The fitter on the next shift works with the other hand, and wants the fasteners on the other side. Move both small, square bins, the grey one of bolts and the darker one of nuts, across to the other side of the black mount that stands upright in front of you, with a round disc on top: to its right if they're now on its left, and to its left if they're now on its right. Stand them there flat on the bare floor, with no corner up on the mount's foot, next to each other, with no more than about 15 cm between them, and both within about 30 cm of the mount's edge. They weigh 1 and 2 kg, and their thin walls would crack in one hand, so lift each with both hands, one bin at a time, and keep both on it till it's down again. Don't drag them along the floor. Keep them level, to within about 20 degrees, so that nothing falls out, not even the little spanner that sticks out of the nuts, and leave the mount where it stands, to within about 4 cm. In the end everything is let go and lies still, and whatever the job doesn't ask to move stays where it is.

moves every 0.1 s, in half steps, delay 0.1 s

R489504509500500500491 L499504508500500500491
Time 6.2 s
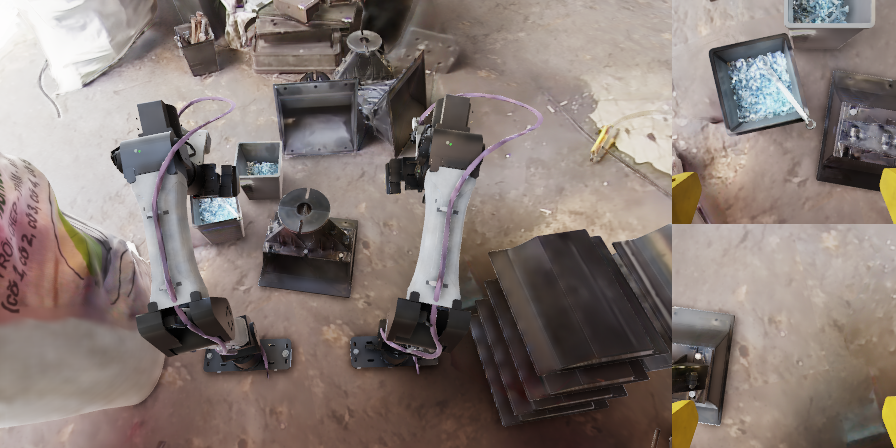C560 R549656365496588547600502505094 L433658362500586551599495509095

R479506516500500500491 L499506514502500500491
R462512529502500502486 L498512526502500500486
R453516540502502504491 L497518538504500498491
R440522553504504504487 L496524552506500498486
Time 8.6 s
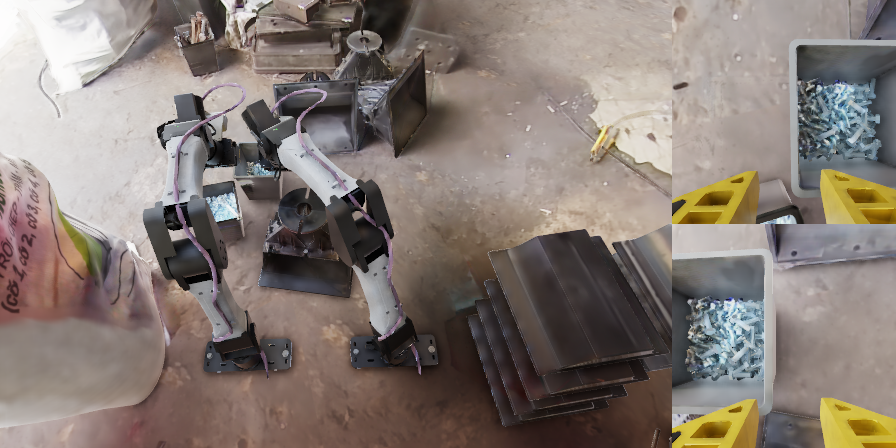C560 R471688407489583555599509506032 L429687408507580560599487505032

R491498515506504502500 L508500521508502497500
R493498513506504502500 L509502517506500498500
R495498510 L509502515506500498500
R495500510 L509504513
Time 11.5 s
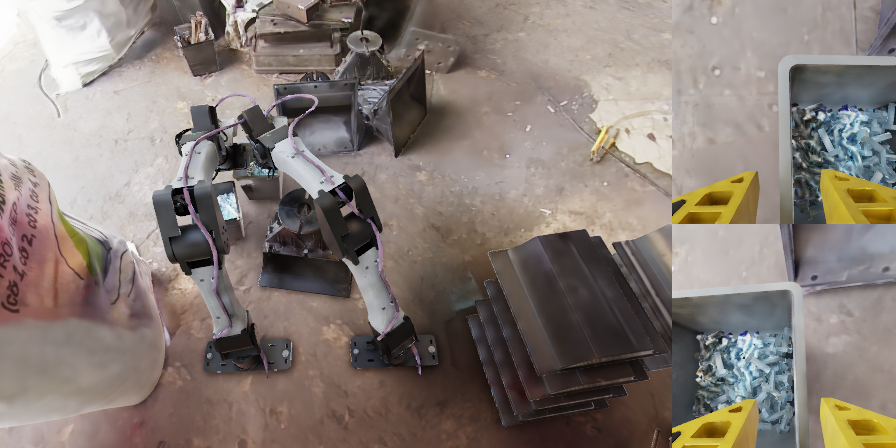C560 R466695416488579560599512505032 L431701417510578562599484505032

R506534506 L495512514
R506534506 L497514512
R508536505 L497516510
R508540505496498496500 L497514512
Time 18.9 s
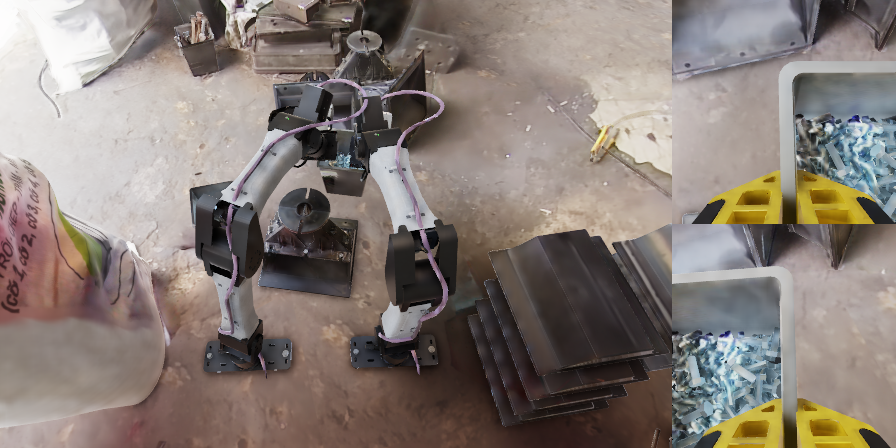C560 R531677400502579561599509485004 L496680408522576561598485484004

R571522482494500504497 L575520486494500502497
R571520478494498504497 L575518482494500504497
R566518477496498504497 L571514480496498504497
R566514469496498504497 L570510473496498504497
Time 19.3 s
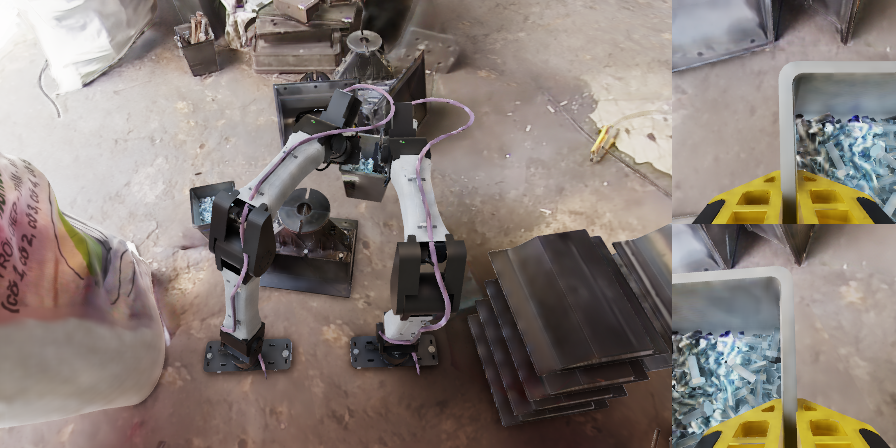C560 R542678395505579561598509481004 L508681406524577560597484481004

R563512463496498504497 L565508465496498504497
R555512462496498506497 L559508463496498504497
R546512450496498506497 L550508452494498506497
R539512439494498506497 L544508440494498506497
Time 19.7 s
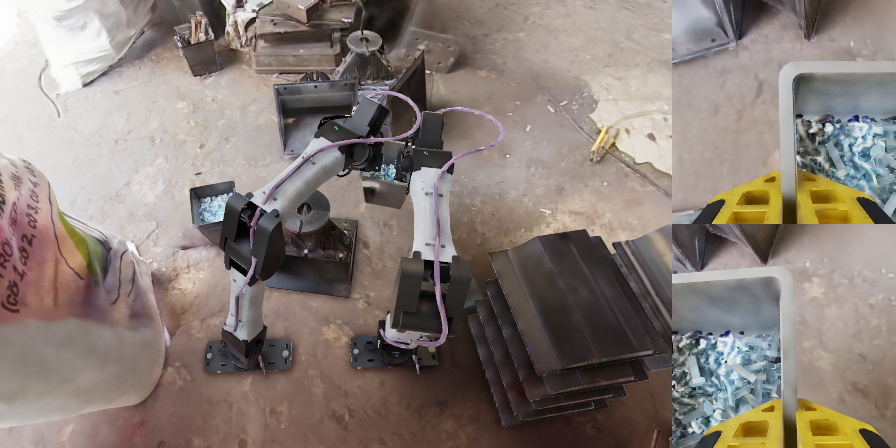C560 R554677388508578562597508477004 L520680400527576560596484476004

R531514437492496507497 L533510437492496507497
R519512430494494506497 L519510430494494506497
R504512427496492506497 L504510423494492506497
R494514428497490508497 L494510422496490506497
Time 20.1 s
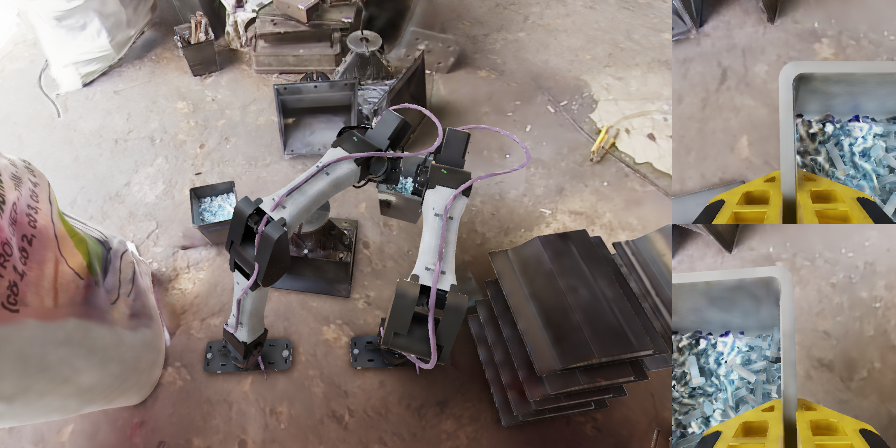C560 R563677374512579560595508470004 L530681389531577556594484469004

R488518429496490506497 L490516421498490504497
R488526429498490506497 L488522423498490504497
R489532433497490508497 L488528427498490504497
R491540435497492508497 L491538431498492504497
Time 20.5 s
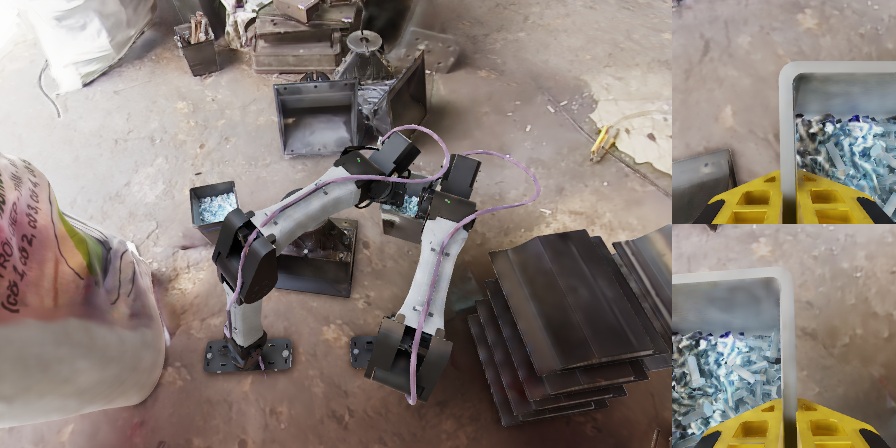C560 R564679360514579560594509467004 L532683375532578554593485467004

R491544438496492506497 L491544435500492502497
R488548445498490506497 L487546441502492504497
R486556453499490508497 L486554449502490504497
R485562463501490508497 L485558457502490504497
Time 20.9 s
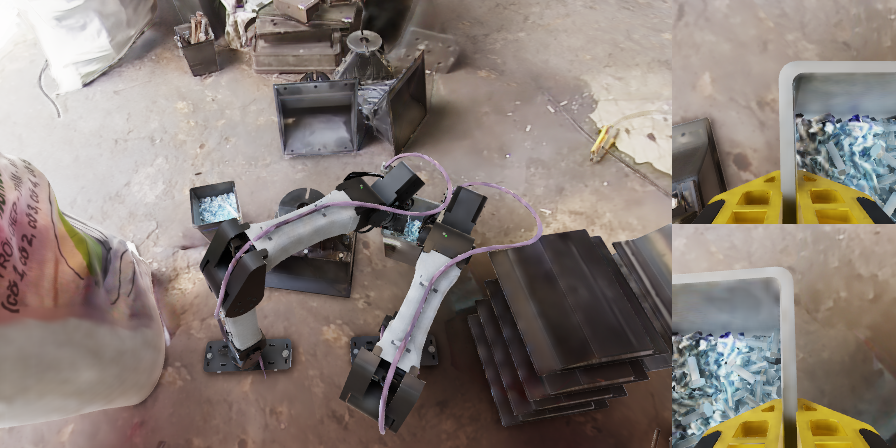C560 R565686347516580558593508463004 L533690364534578552592485463004

R485562483501488508497 L484560475502488504497
R486558501500486506497 L483556491504486502497
R487544517502484504497 L485544507506484500497
R492536523506486504497 L489536513508486499497
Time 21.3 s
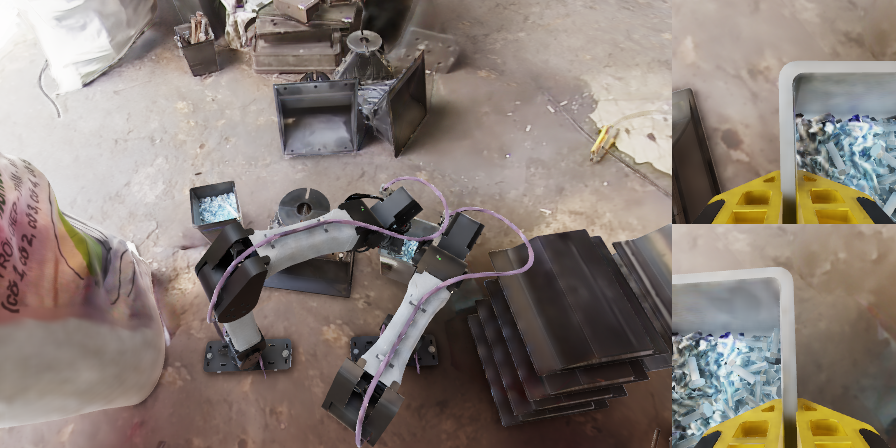C560 R563696342515581557592509463004 L531700359533580550592485463004

R492534521504488506497 L489532513508488501497
R491534519502488506497 L487532511506488502497
R489528515500488506497 L489526509504488502497
R489526511498490506497 L487526507502490504497
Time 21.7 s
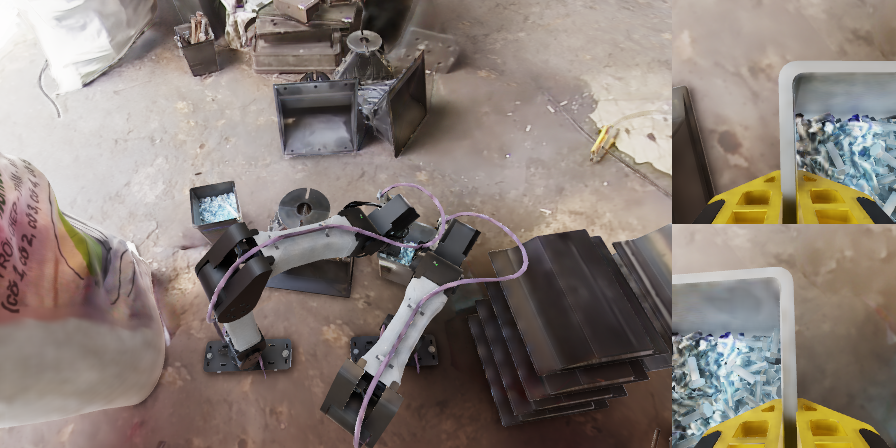C560 R563700343515580559593509465004 L531704359533578552592485464004

R491526509497490508497 L486526505500490506497
R490530507495492508497 L486530503500490506497
R490528507495492508497 L486528503500492506497
R488530503493492509497 L484532501499492508497
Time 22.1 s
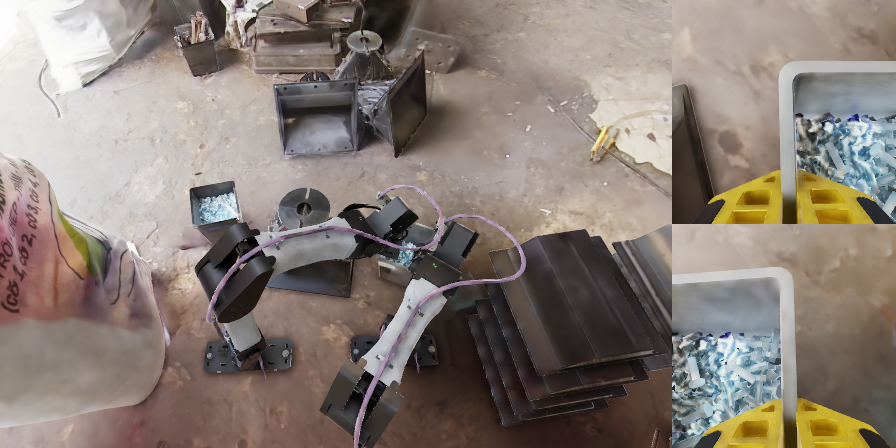C560 R563701343514579559593509465004 L531705359533578553592485465004

R488532499491492509497 L484534499497492510497
R488534497491492511497 L482536499497492510497
R488534497491494511497 L482536499497492510497
R488534497491494511497 L482536499497492510497
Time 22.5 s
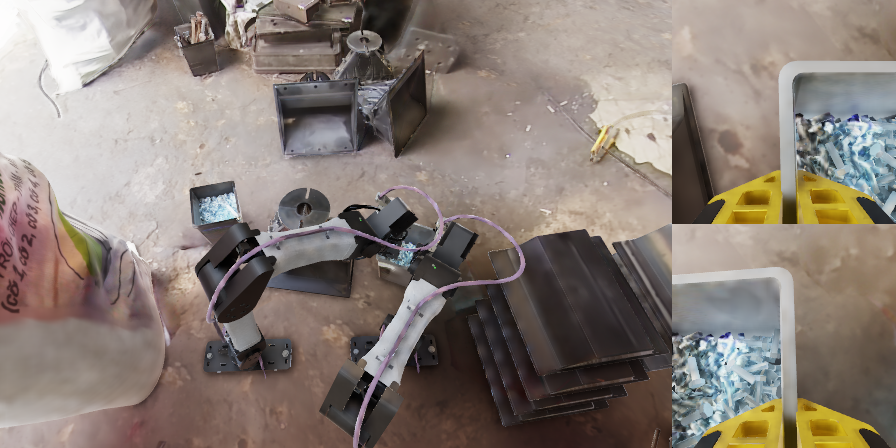C560 R563701343514579560593509465004 L531705359533578553592485465004

R488532497491492511497 L482536499497492510497
R488532499489492511497 L482536499497492510497
R488532499489492511497 L482536499497492510497
R488530497489492511497 L484534497495494508497
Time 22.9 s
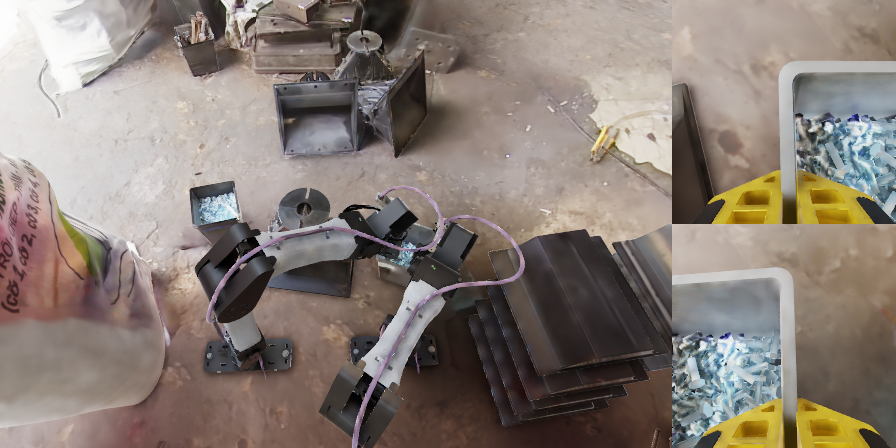C560 R563701344515579560594509466004 L531705359533578553593485465004

R488530497489494511497 L484534497495494510497
R486532495489494511497 L486534495495496510497
R486532495489496511497 L486532495495498510497
R486532495489496511497 L486532495495498510497
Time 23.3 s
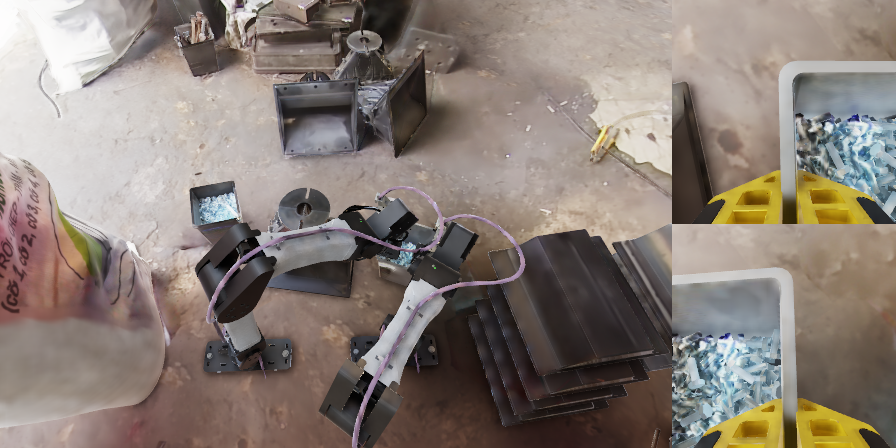C560 R563701344514578560594508467004 L531705359532578554593485466004

R490526495491498509528 L490526497497498508528
R494518496492498507528 L492520497496500506528
R496508494496500504519 L492512497498500506519
R493506488494500504500 L483510491495504512500
R486500481491496511500 L475504484495502518500
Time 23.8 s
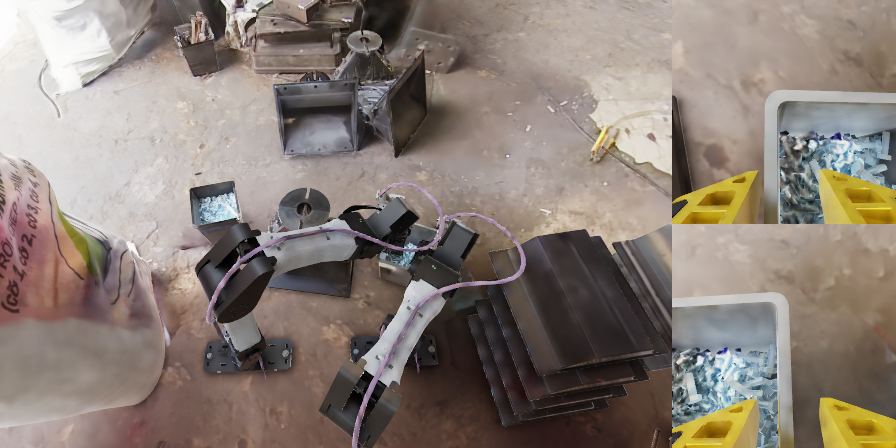C560 R565699346518575564594506466031 L534703361537573557592478468031

R482494475487492517500 L468494476496502520500
R479476465485490519500 L462474471496500522500
R469466460483488519500 L455454467496502522500
R457462461482484521500 L447430462496500522500
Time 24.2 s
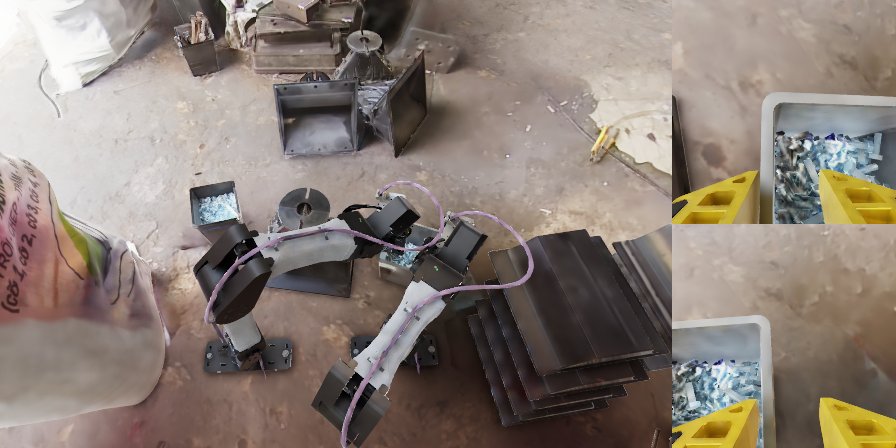C560 R568691344522572566593505463031 L534699360538573557592477469031

R447462464480484522500 L439420461496500524500
R433468485480482524500 L421408462494498527500
R422474508478480524500 L403408465492494531500
R408488533476480526500 L379414471491490533500
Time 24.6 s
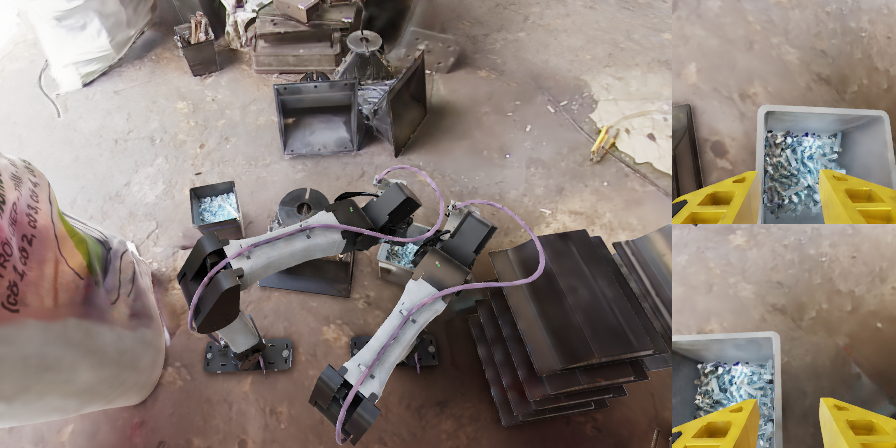C560 R563678345517570569596505471031 L531680357541570559591473469031

R409492545476486522500 L364422474489488535500
R406496551475492518500 L346440482487486537500
R408494555477496514500 L338452484485484537500
R406492555479498510500 L338474484483484535500
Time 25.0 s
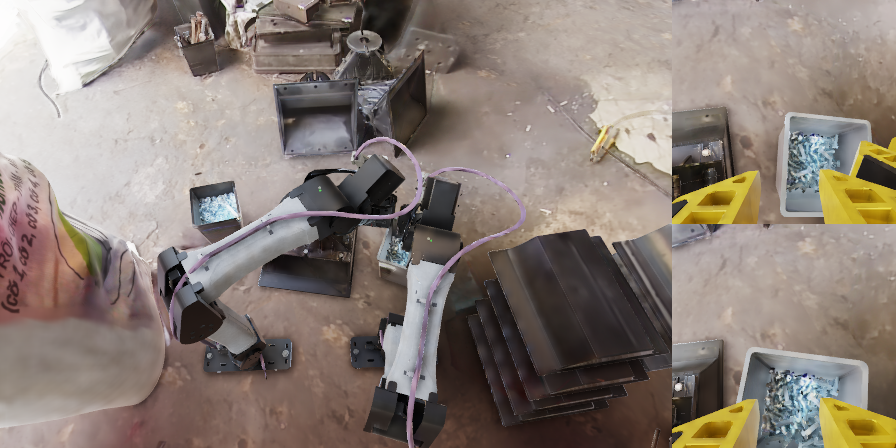C560 R548673356503573569598510485031 L520663357537569562593472476031

R408488557482500505500 L340490480481486536500
R402488552484498503500 L344508478481490534500
R400490550484496501500 L350516476480492532500
R397490544486494499500 L352528475480494528500
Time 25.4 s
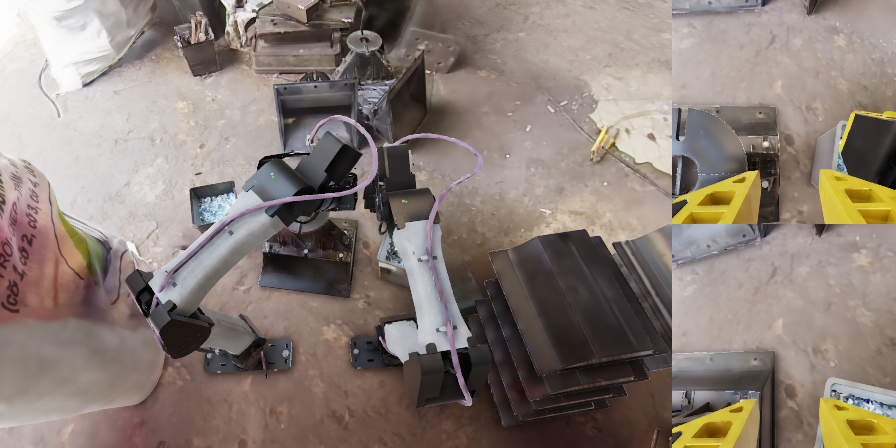C560 R527667370495574567599513493031 L497655360526570566596473491031

R395494542484492497500 L356542475476496528500
R390502537484490495500 L360558475474496526500
R388508535483490493500 L368562474472498524500
R386514529483488491500 L371568472472500522500
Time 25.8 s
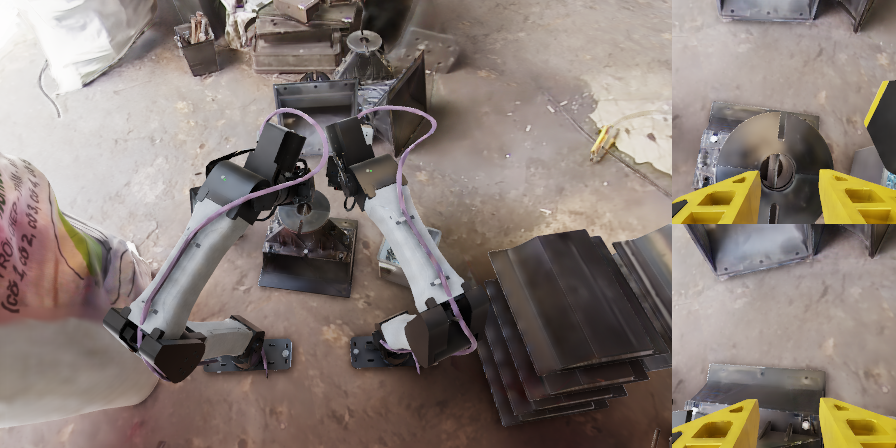C560 R507661379487572568599516502031 L474656362516572568597475503031

R384520527483488489500 L376566474473500518500
R383528521483486487500 L378568475475502516500
R383538515483484485500 L382566481477502512500
R382552509481484483500 L384566485479504510500
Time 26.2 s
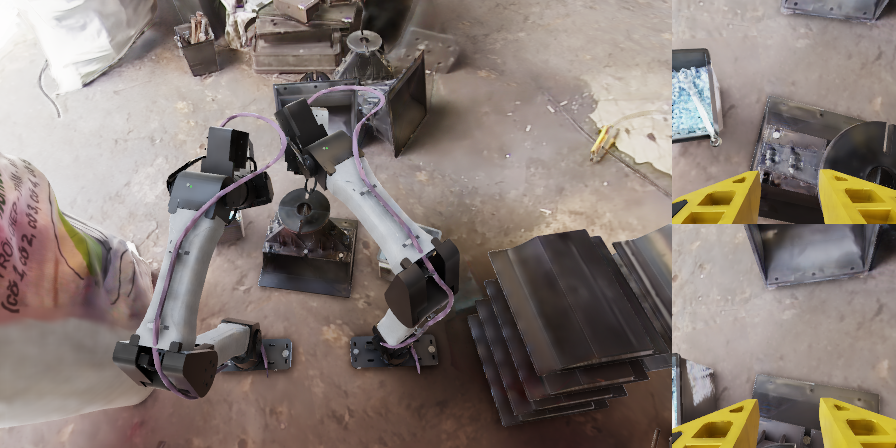C560 R488658386481571568598517509031 L454662363506575566597479515031

R384564505483482483500 L389568489479506508500
R385582497483482483500 L391570490478506504500
R387594493483482483500 L395574496478506502500
R397600490485484483500 L408574497480508500500
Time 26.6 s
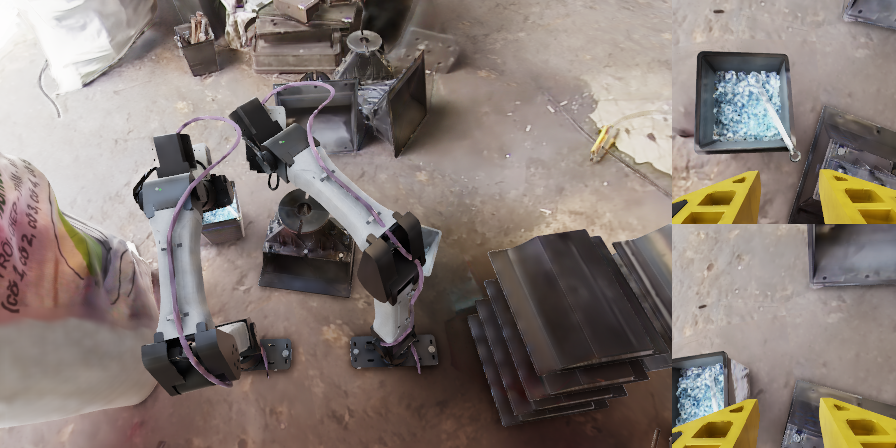C560 R467662389475572565597517519031 L432668365497576565595482526031

R405602491489486485500 L422572498480508498500
R427602490489488485500 L442566497482510497500
R441600491491490485500 L456564497484510495500
R459600491489492485500 L475560492484510495500
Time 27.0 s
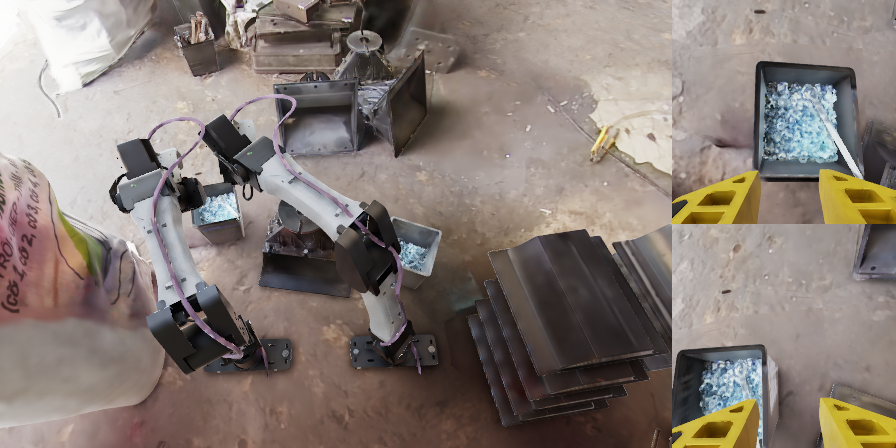C560 R449671389469571563595517527031 L414676368492577563594484531031

R473604490489494483500 L487558489483508493500
R485600491486496481500 L501554488483510493500
R493592492486496481500 L507552485481508493500
R497580490486496481500 L512546479481508491500
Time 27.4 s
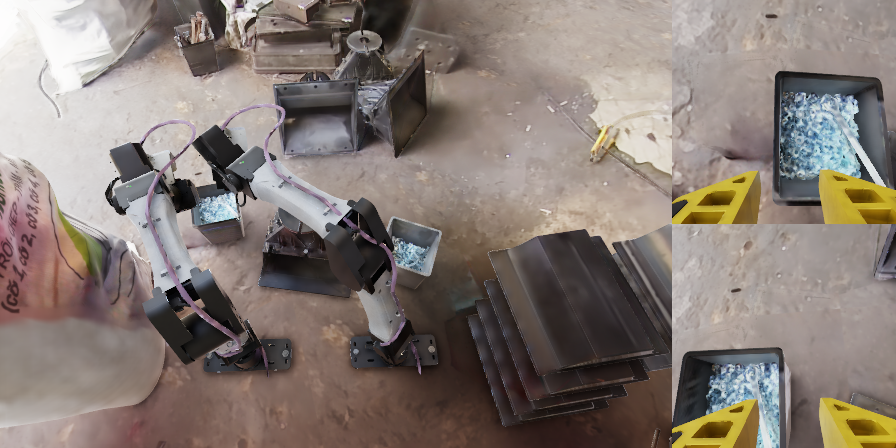C560 R446676389468570563594518529031 L411679370492576564594484531031

R503574486484496479500 L514542475481508491500
R505572486484496479500 L516538473479508492500
R507572483484496477500 L518538473479508492500
R507572483484496477500 L518538471479508492500
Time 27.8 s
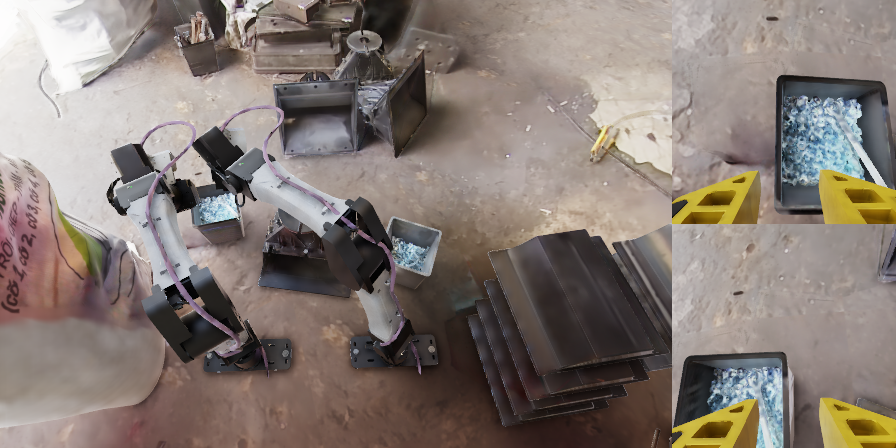C560 R445676390467569564594518529031 L410680371491576565594484531031

R509572483484496477500 L518538471479508492500
R509566483484496479500 L518536471479508492500
R513546483487498483500 L516530473481506491500
R513524485491498489500 L514522475485504491500
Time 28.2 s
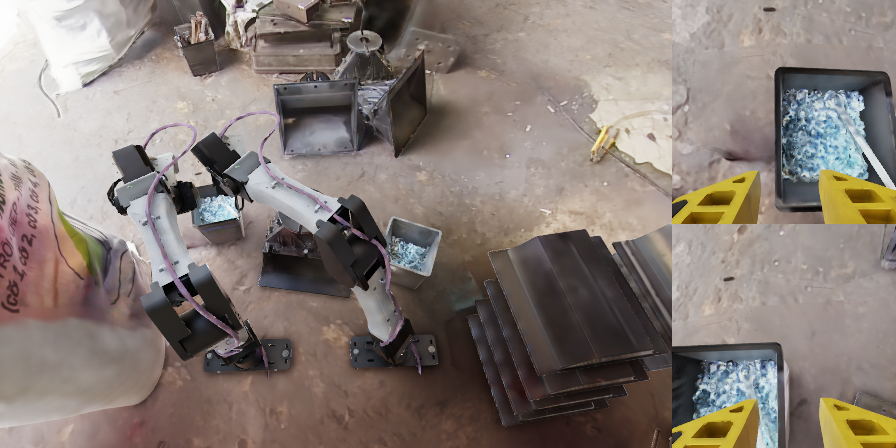C560 R444683390470574561595515529031 L411682370493578562595485529031

R511510489495498492500 L511514481489502493500
R506504494 L509506487494500494500
R502500496 L506502494
hold
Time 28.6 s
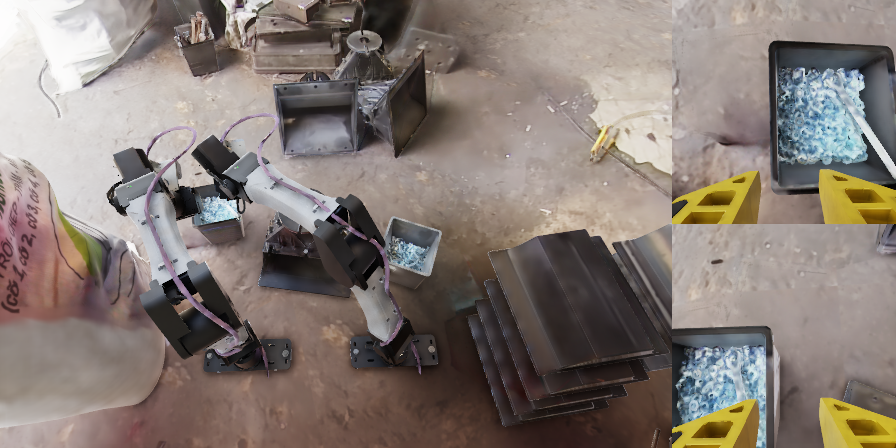C560 R446686388473577558595511529031 L412685367497582557594483529031

hold
L498496504
L498496504
L498496504
L498496504
R500496502 L498496504
R500496502 L498496504
L498496504
L498496502
L498496502
L498496502
L498496502
R490504505 L492512505
R482512505 L487528507
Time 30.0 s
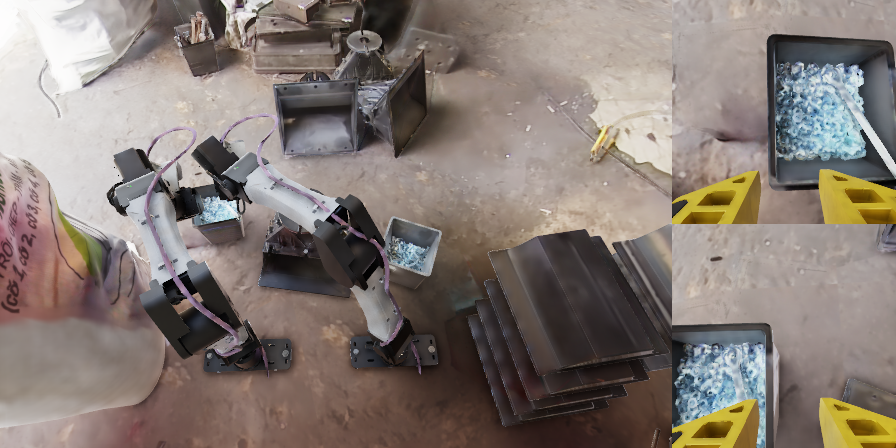C560 R446686388473577558595511529031 L412685367497582557594483529031

R473530512502498502500 L485552511500498502500
R467546519 L485570511
R471546518 L489558509
R477552518 L489548513
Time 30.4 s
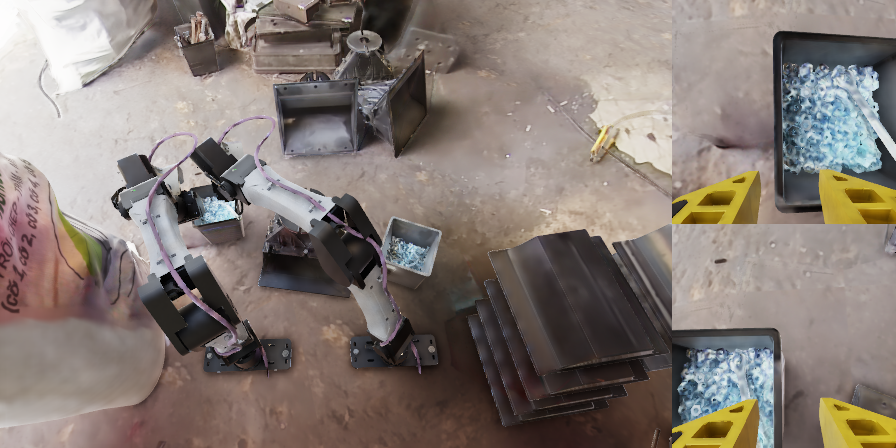C560 R443689389472576558595512530031 L411691369497582557594483529031

R481546517 L491540515
R483544517 L493544511
R487536515 L496536506
R489534513 L496530504
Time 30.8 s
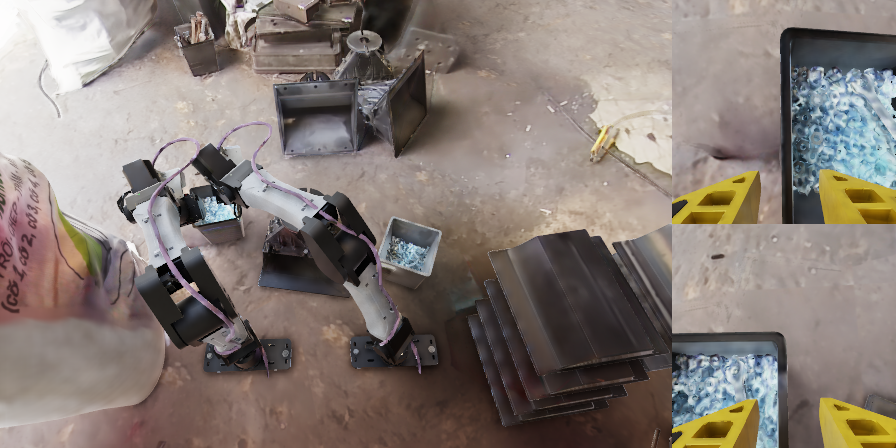C560 R441694391472576559595511530031 L410697371497582558594483530031

R491532515 L498526504
R491534515 L500532502
R493536515 L502534502
R495532510 L502530500
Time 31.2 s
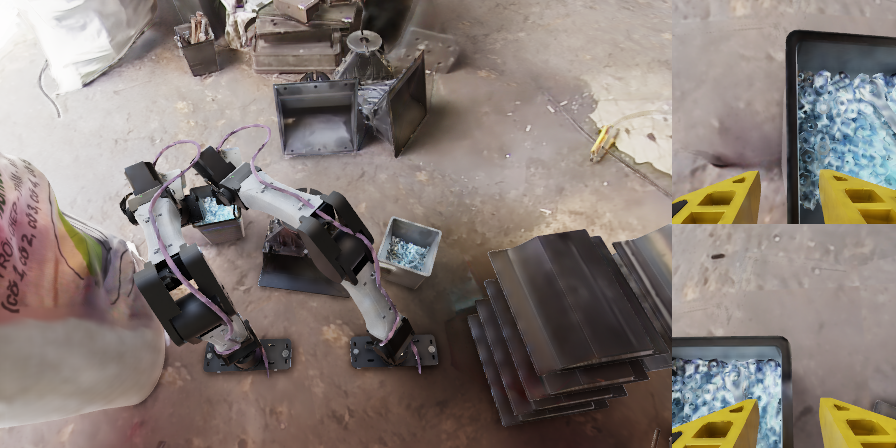C560 R440696392472576559595512531031 L409699372496581559594483530031

R495530510 L504528500
R495532512 L504528500
R495532512 L504528498
R497530510 L504524498
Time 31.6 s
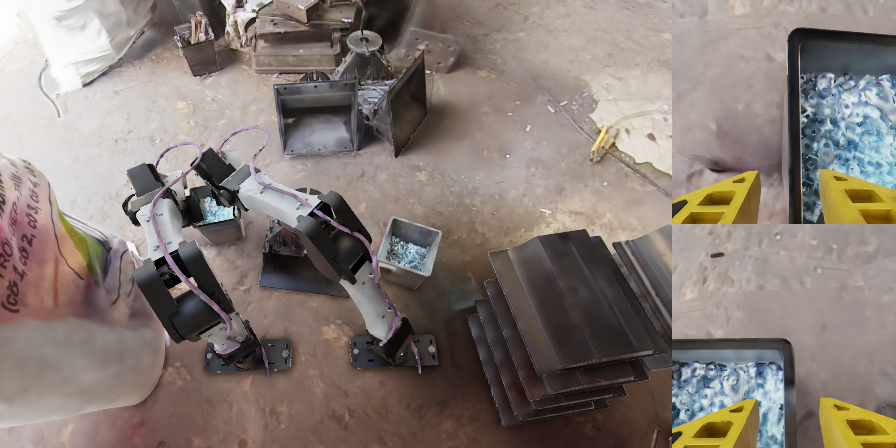C560 R439698392471575559594512531031 L409701373496581559594483530031

R498524506 L504520496
R498520506 L506518494
R498520506 L506518494
R498518504 L505518492
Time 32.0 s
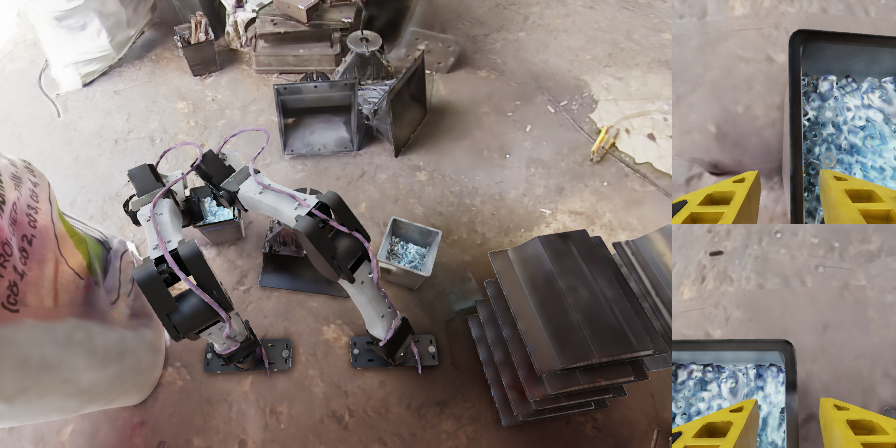C560 R439700393472576559594511531031 L409702373496581559594483530031

R500514504 L504516494
R502506502 L502510496
L500504498
hold
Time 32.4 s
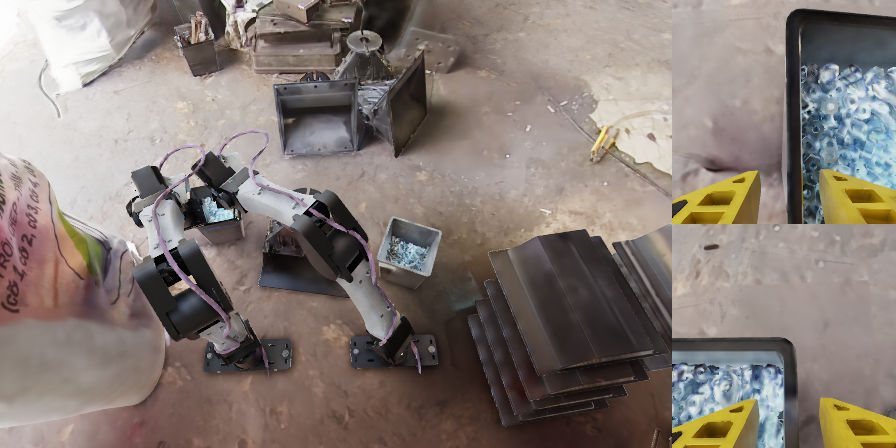C560 R439702393472576558595511531031 L409704372496582557594484530031

hold
hold
hold
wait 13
R500496500500500500470 L500500500500500500470
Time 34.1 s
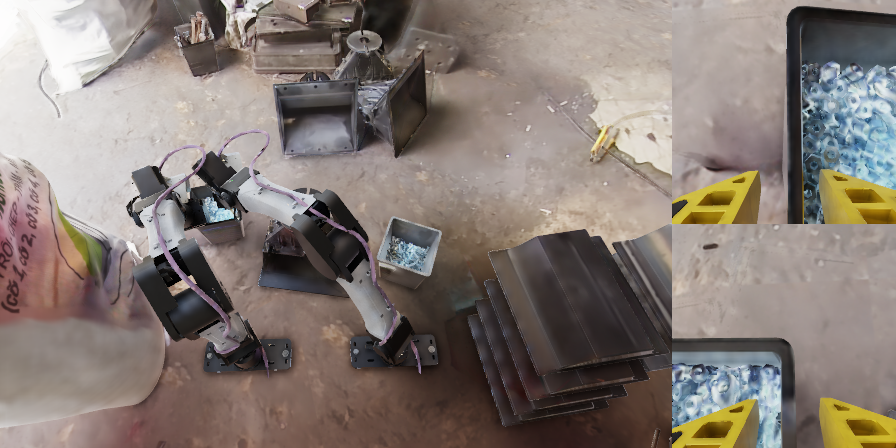C560 R439702393472576558595511531031 L409704372496582557594484530031

R500496500500500500470 L500500500500500498470
R500496500502500500489 L500500500500500500489
L502500502502496494500
L502500500502494494500
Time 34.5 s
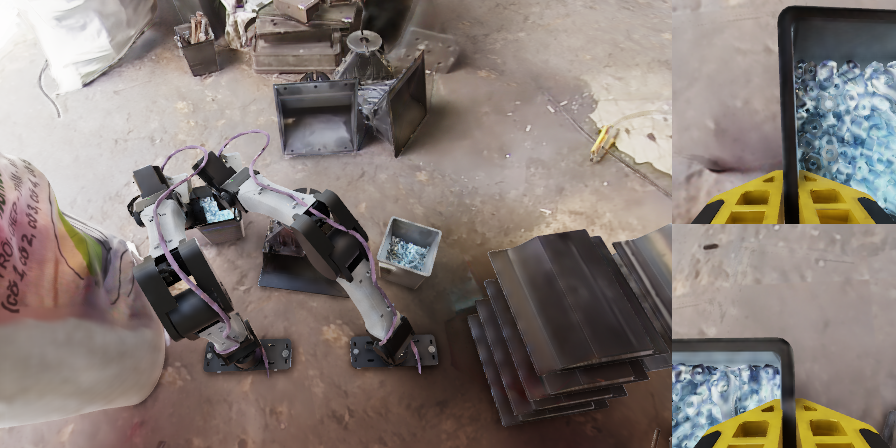C560 R439702393472576558595511531004 L409703373495582557595486527005

L502500500502494494500
R491472511509502507497 L497484512510496495497
R484448521515502513497 L492468525516496499497
R476418530521504518497 L489444535522496500497
R469388539528504524497 L485420545528498504497
R473372534526504522497 L487402541526498502497
R476358532524504520497 L489386537524498502497
R476362532522506522497 L487386539526498504497
R478362530522506522497 L485378537527498506497
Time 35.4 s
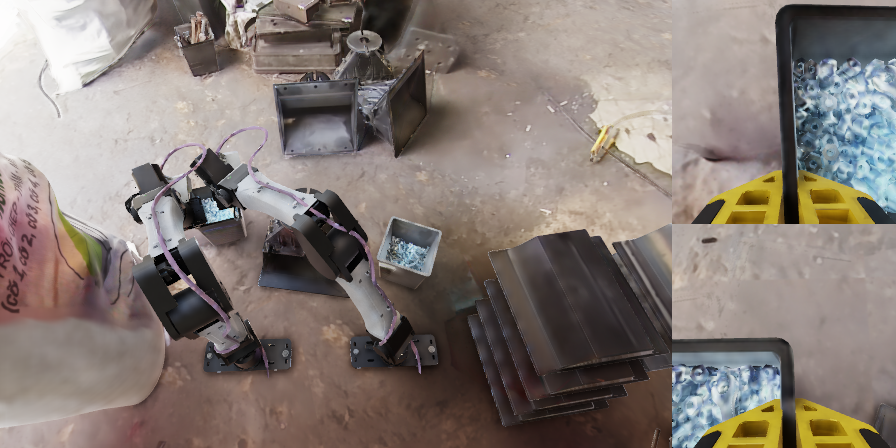C560 R440699392475579556594508532004 L411702371498585553594484529004

R480364526518506521497 L485374533525498508497
R482372523517504519497 L484378531523498508497
R484384521516504519497 L484388529523498508497
R486400521515506517497 L484402527521498510497
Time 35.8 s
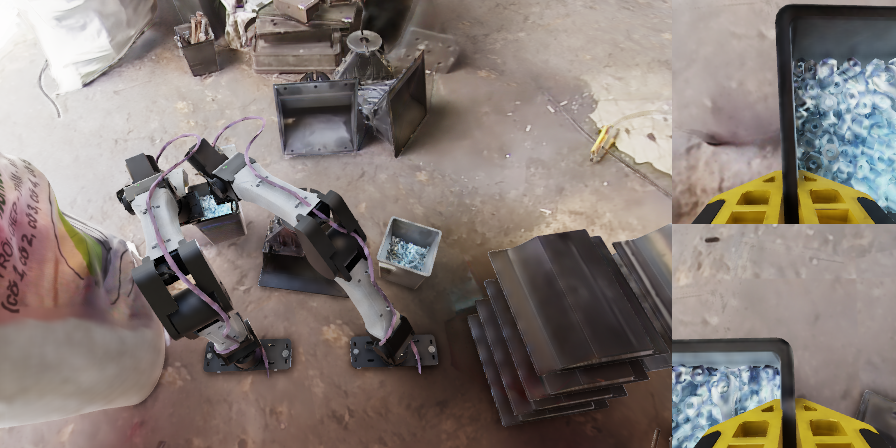C560 R440693391476581554594507532004 L411695370500587550594482531004

R487412517513504515497 L484410523519498509497
R486416521513506517497 L482414527521498510497
R484416525517506519497 L479414534525500512497
R482414529520506521497 L477416540529500516497
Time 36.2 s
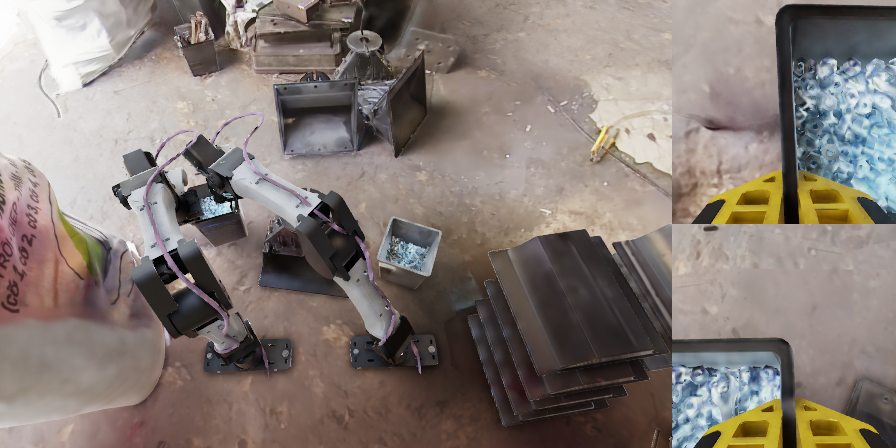C560 R441693389478584549594505533004 L413695367502589545593481532004

R481414534522508522497 L475416542531500516497
R479414534524508522497 L475416544533500517497
R479414536524508522497 L473416544533500517497
R481418534522508522497 L475420544531500516497
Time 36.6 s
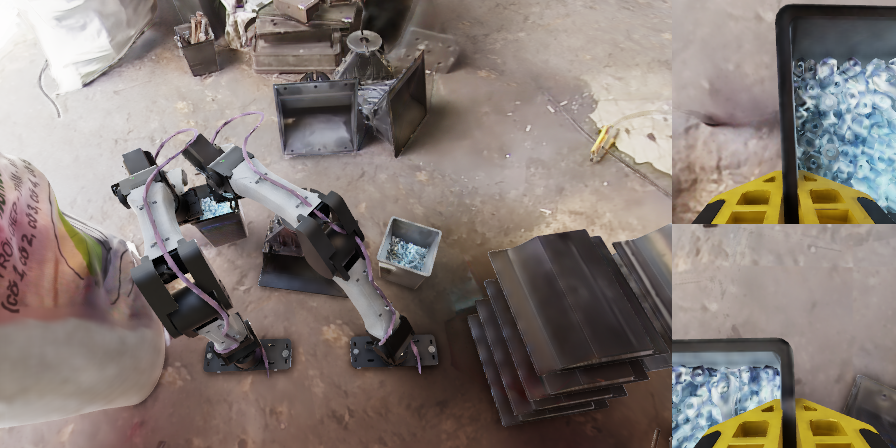C560 R441692389478584550594505533004 L413694367502589545593482532004

R482428529520506521497 L479430538529500514497
R486446521515506517497 L484446529525500510497
R493466513509504513497 L490464521519500507497
R498478504503504510497 L495476512512500503497
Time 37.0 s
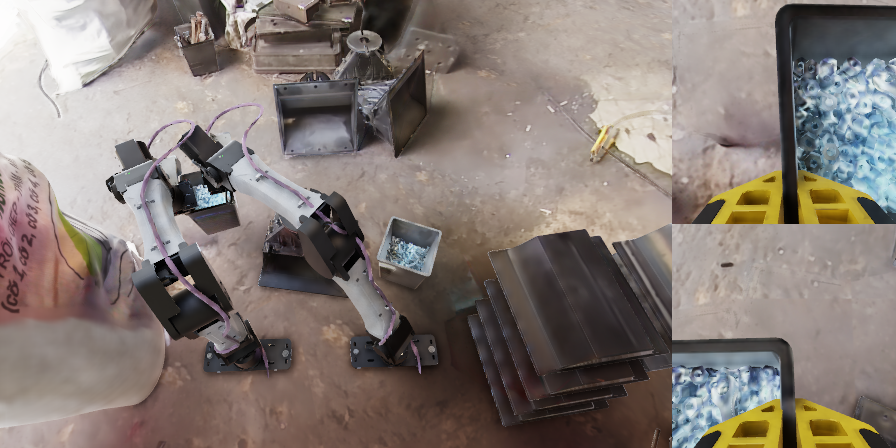C560 R438685393474578557594508533004 L410687371497585553594484531004

R500484500501504508497 L499480508510500501497
R502484500500504506497 L500482506508500501497
R502486500500504506497 L501484508508500501497
R502490500500504506497 L501486508508500499497
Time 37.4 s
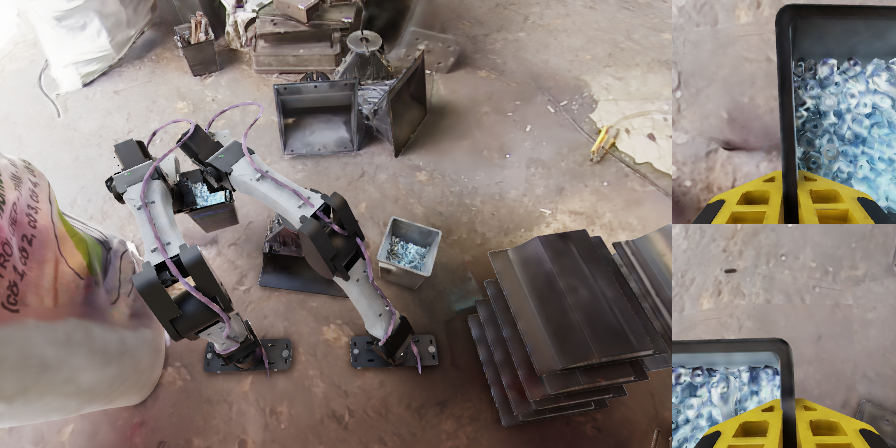C560 R438683393473577558594508533004 L410686371496584554594485531004

R509492511498504506497 L506488522506502500497
R516494523498506504497 L513490533504504498497
R531494542498510504497 L526490556504508498497
R547496561496512502497 L540492575502510496497
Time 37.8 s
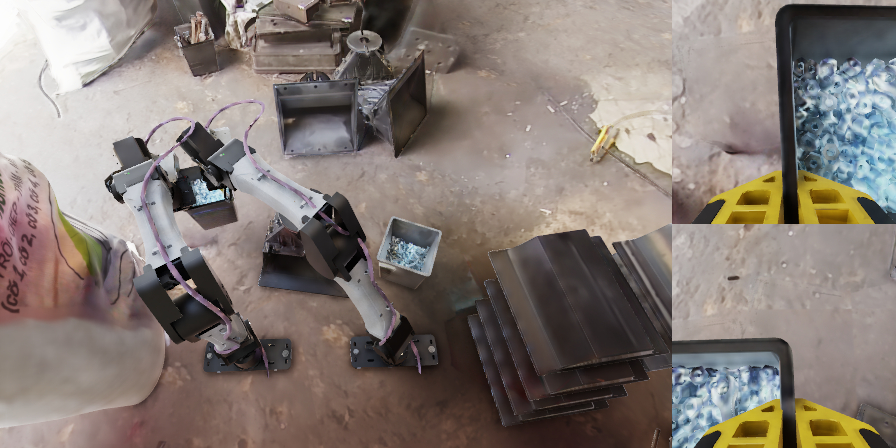C560 R438681394472576559594510532004 L410683373495583556594486530004

R564504571494514500497 L553500586500512494497
R570512571492512497497 L561510588497510492497
R563524563490510497497 L560520578493508490497
R560530555490508497497 L559526568491506493497
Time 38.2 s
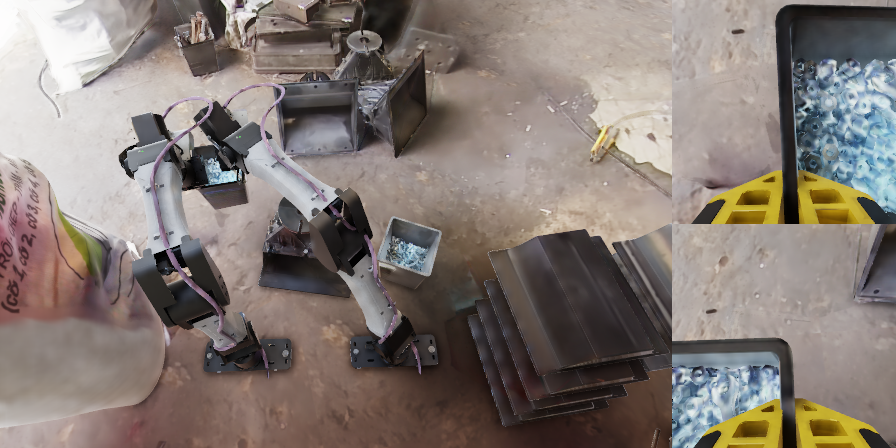C560 R450675405477573564597510522004 L420678387500580560597485519004

R560534554490506499497 L559528564490504495497
R558536550488504499497 L557528558490502497497
R566536543490504499497 L564528551490504497497
R571534537490506501497 L570526545490504497497
